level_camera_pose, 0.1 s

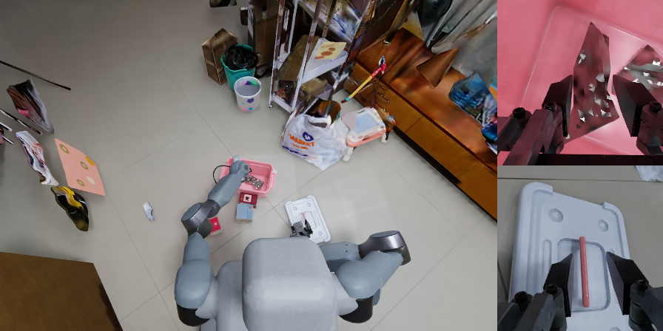R 278 1380 303, 19 65 73, 84 -50 23, 29. L -71 1429 577, -4 97 25, 98 -1 20, 35. Camera 1492, -1 91 42, 100 1 0
R570845326519565573584450523029 L482857394496597525598499520035

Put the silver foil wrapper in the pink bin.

R573851319519566573583450523028 L481862395495597525598500521027
